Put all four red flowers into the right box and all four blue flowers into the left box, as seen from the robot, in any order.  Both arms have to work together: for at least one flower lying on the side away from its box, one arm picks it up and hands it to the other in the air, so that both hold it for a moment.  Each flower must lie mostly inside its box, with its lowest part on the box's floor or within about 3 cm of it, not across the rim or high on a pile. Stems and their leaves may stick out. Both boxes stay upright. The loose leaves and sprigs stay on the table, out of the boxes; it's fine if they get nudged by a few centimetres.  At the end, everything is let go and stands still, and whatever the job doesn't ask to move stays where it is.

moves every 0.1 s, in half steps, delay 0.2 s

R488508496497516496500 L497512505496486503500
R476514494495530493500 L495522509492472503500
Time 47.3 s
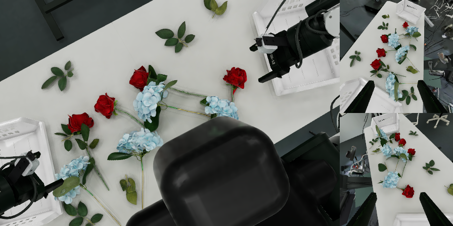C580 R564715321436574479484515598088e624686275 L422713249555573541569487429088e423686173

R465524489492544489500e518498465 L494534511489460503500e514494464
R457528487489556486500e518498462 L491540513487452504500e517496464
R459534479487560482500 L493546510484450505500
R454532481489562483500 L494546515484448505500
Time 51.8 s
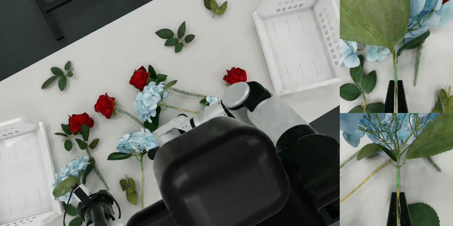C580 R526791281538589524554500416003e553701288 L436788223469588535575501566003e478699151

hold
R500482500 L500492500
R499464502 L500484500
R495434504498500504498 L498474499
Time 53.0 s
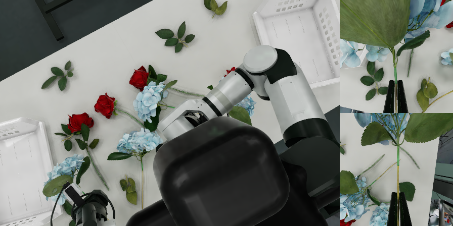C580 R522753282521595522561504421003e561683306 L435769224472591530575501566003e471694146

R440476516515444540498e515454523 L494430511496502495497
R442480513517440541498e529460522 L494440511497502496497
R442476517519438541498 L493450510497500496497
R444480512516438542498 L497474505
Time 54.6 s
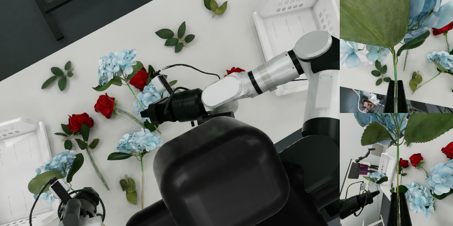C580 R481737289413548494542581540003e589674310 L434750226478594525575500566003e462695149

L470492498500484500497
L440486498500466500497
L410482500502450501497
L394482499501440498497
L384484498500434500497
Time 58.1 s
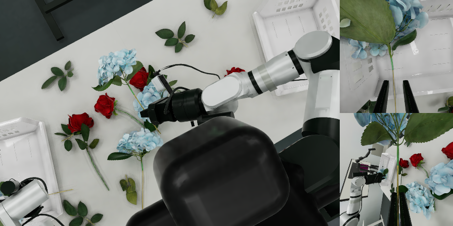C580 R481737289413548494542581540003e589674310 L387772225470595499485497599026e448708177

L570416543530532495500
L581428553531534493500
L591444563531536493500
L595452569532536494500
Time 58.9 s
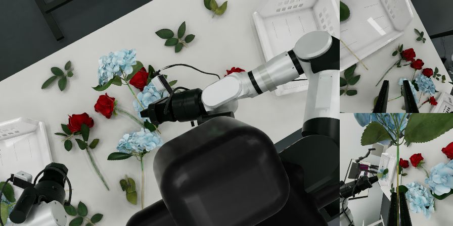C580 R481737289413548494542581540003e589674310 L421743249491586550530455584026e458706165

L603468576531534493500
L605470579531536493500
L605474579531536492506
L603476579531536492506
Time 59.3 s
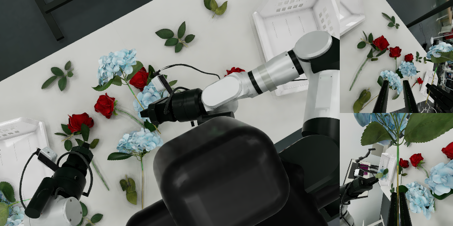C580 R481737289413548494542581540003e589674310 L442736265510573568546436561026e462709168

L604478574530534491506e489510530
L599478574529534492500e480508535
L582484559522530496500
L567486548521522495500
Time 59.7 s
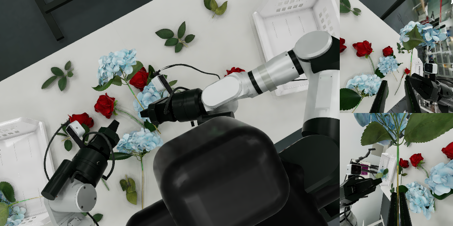C580 R481737289413548494542581540003e589674310 L463730282533554577555422531034e462711174

L535492527511512497500
L510498507e488498505
Le490496497
hold
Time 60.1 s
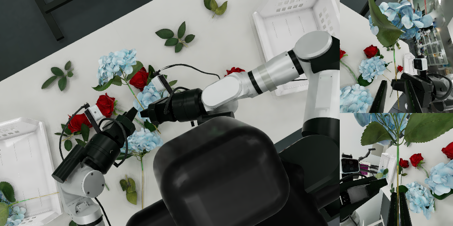C580 R481737289413548494542581540003e589674310 L474728290544545577556419515034e461713180

hold
hold
L511510514
L520520531
L524524540
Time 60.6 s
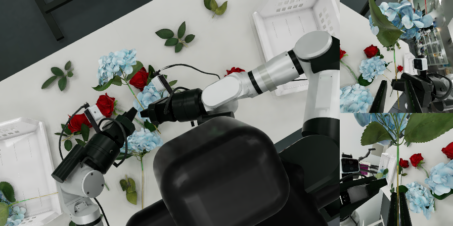C580 R481737289413548494542581540003e589674310 L475729290545545577556419515034e460713181

L525526542501498498500e491504529
L523522534e484500523
L518520523
L507510513499500502465
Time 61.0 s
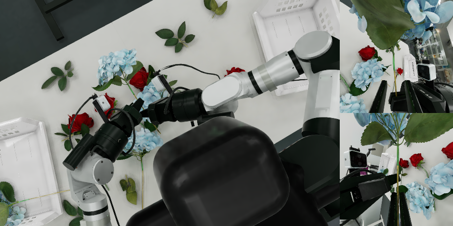C580 R481737289413548494542581540003e589674310 L479733298544544578555418515034e461714186

L502502505500500500465
L500500500500500500479
L500502500500500500495
L500500500500500500495
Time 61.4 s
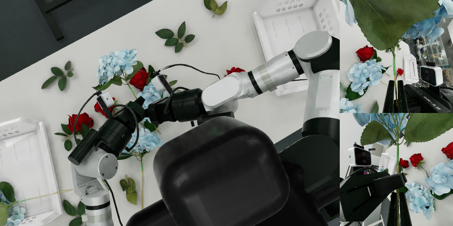C580 R481737289413548494542581540003e589674310 L481735300544544578555418516004e460714188

L498500499499500502495
hold
hold
hold
hold
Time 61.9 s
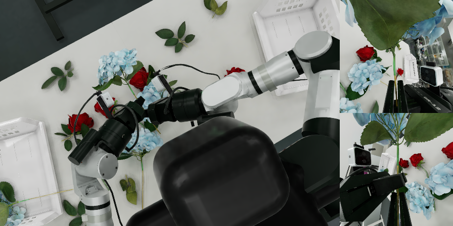C580 R481737289413548494542581540003e589674310 L481735300544545578555418516004e460714188

R500500500500500500534
R500500500500500500534
R500500500500500500524
R500500500500500500506
hold
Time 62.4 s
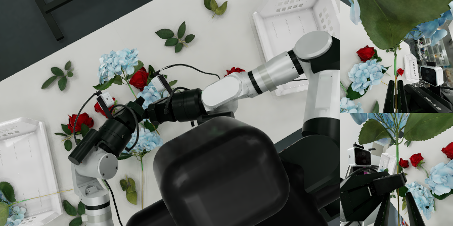C580 R481737289413548494542581540033e589674310 L481735300544545578555418516004e460714188

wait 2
R520490501 L479500489
R539480502 L458500476
R564484506501504494500 L431504464496494503496
R578490507503510490500 L414506458491490504496
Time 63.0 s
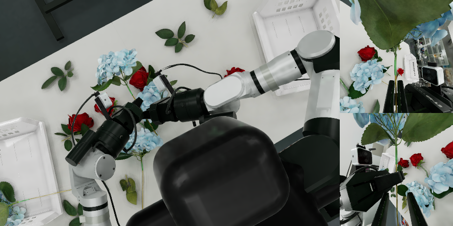C580 R484735289412548493542582540036e592672310 L478735299545545578555418516004e458714187

R588506505505514482500 L395510455484482510496
R591518502503518477500 L384512454477476513496
R591522502504520475500e548476482 L378514453474472516496
R593526503505522473500e548484477 L374514452470468518496
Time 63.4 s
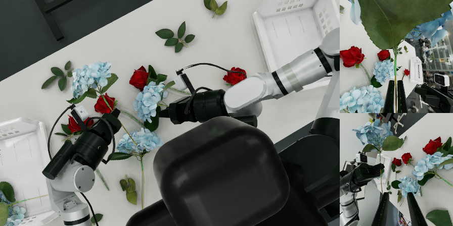C580 R500734290417556502552576538036e602665308 L459737290535554577557423529004e451710180

R595532500500524473500 L374514452470468518496
R596532498503522472500 L375512455470468518496
R595530500503522472500 L375512455470468518496
R594530497503524472500 L375512455473468517496
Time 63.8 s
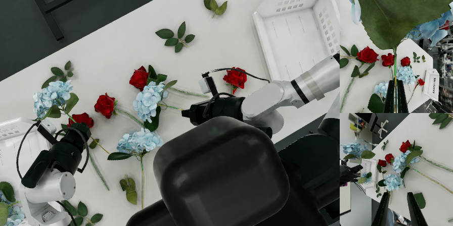C580 R518740291431570516571563531036e610660305 L433740279510573567555440558004e445706177

R596530498503524472500 L374512452471468517496e471490521
R595530495500522473500e532504474 L375512453468468517496e469488529
R590534497503522472500e526512475 L376512456471468517496
R585538497503524472500 L375512453471468517496
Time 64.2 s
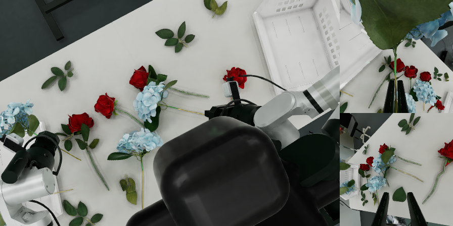C580 R538746292450581529586547519036e615660302 L406743269485586548544462581004e438703180

R564546495502522474500 L378516453471468517496
R547556497502522474500 L383518457471470517496
R523566499502522474500 L406536465476476512496
R507574499502522474500 L426548473481480510496
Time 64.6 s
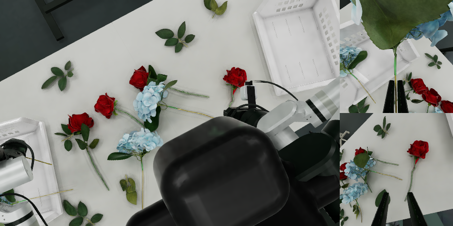C580 R554754293473588539596528504036e616666299 L380746259465591523526486595004e430699188

R496574500503520477500e450590483 L459574483488488505496
R496572500502520479500e454584476 L481592493495496502496
R500560496501518480500 L498602495
R499548497502514483500 L502600496
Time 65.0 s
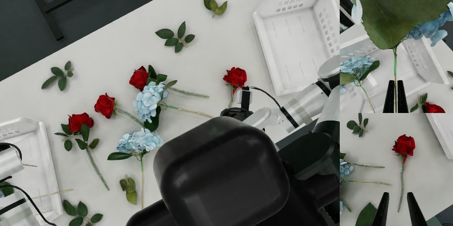C580 R556769294497590544599509489036e607682298 L366758254457590508515498599004e428698196

R496528498500506491500 L503586499
R496510498 L503570499
L502546501
L504532500
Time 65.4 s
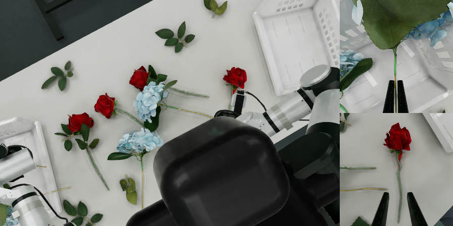C580 R556777294509589545598500481036e600691295 L366777254457590507515499599004e431700202

L502514501
L502504501
hold
hold
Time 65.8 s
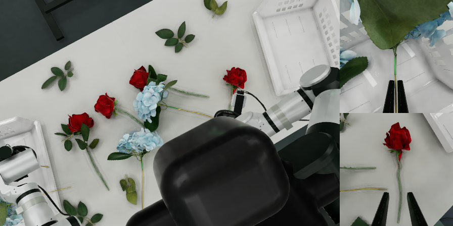C580 R557777294509589545598500481036e600691295 L366783253458590507514499599004e432701205

R503514508500494500500 L501500503500500500524
R506530514499490502500 L499500502500500500524
R512542524500486500500 L500502500500500500517
R515550528501484498500
R512546524503486499494 L510480498
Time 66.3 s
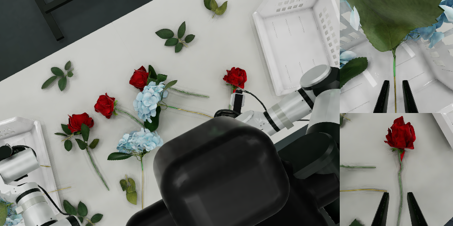C580 R557781295505590544599501487036e600691295 L366782254458590507514499599025e432701205

R509540518503490499494 L518458500500502500500
R505530507500494500500 L525430504502510501500
R504522500e505512487 L537412508502516501500
R503510499500498500470e506508489 L551408511502526501500
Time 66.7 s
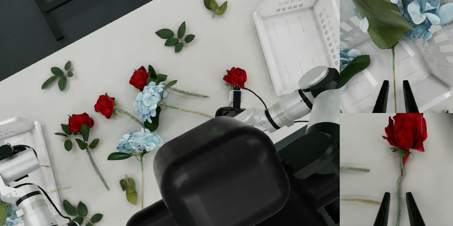C580 R558790300502589545600501495031e600691294 L369776254458590507517500599027e432701200

R502504496500500500470 L563412513502532501500
R501500498500500500484 L583436500501534503500
R501500498500500500495 L598456494501536503500
R503500499500500500495 L617486482500536500500
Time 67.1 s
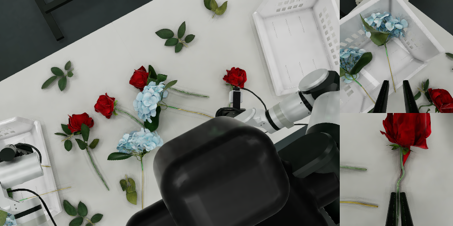C580 R559792300501589545600501496006e600693293 L381759256460590516535499594027e432701187

R503500499500500500495 L625502477500536500500
R502494501 L629514472500536500505
R502488501 L628512474502538501505e556504436
R500482500 L632512472500538500505e556502439
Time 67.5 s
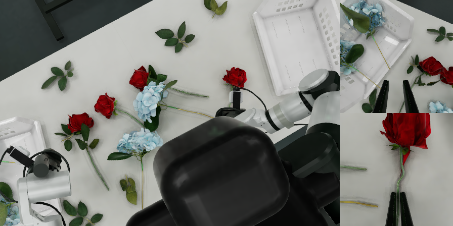C580 R559792300501589545600501496005e601692293 L405755253464589527559499581028e439701173

R499478502 L632512472501536498500
R498470504 L631512473501536498500
R497464505 L632512472500536500500
R496458507 L634510473500538500500
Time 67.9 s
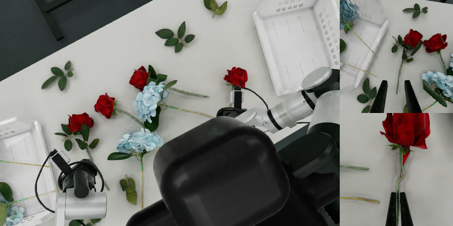C580 R559788299501589545600501496005e602690294 L432758248472589537579499562033e449700161

R496452507 L635512473499538497500
R496446507 L628516474499536497505e551492470
R495442509e521476504 L623518476500536500505e551494475
R495444509e521478502 L599534484500534500500
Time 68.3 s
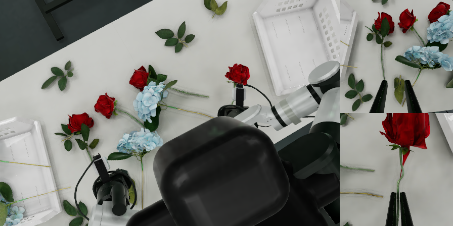C580 R559780300501589545600500496005e604686296 L459760243483589543593500537034e457698154

R500448504 L575548490499532497500
R499456502 L538554497500528500500
R496462507 L516556504499524502500
R497478505 L503534504499512502500
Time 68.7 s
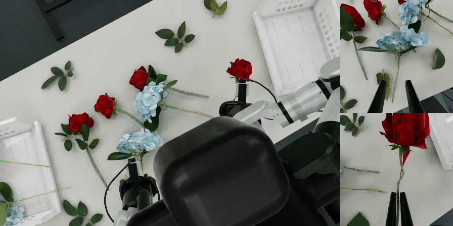C580 R558769301501589545600500496005e608681297 L477767240494588547599499514037e462698152

R498492504 L499510502
hold
hold
hold
